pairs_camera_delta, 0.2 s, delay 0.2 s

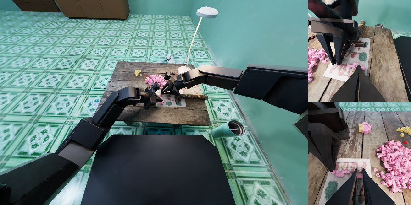R 51 -63 521, -78 34 52, -3 -86 52, 12. L 35 -11 481, 83 12 54, 19 85 -49, 0. Base. Camera 439, 1 -50 -86

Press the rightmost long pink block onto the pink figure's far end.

R: position x=+10 y=+6 z=-16 rotation rx=+0.3 ry=-0.2 rz=-0.4 grip=-4 | L: position x=+5 y=+2 z=-4 rotation rx=+0.2 ry=+1.0 rz=-0.2
